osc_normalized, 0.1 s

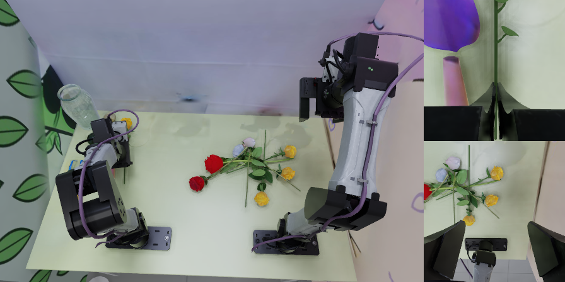R 271 -276 301, 46 0 -89, -1 -100 -1, 87. L 255 323 17, 47 8 -88, 15 -99 -1, 2. Camera -157 0 870, 52 1 -86, 3 -100 0

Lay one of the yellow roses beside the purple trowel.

[0.000, 0.000, 0.000, 0.000, 0.000, 0.000, -1.00, -0.005, 0.002, 0.000, -0.001, 0.001, 0.008, 1.00]
